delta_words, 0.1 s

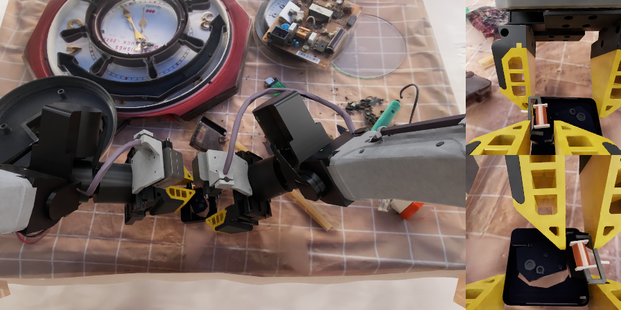R -42 536 182, -80 59 -11, -13 1 99, 56. L -80 514 197, 85 50 14, 16 0 -99, 15. Camera 550, -1 90 44, 100 2 0

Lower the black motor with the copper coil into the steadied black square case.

R right 1 down 2 near 1 tipright 1 close 5 L right 3 up 1 near 2 tipnear 1 tipright 1 close 5
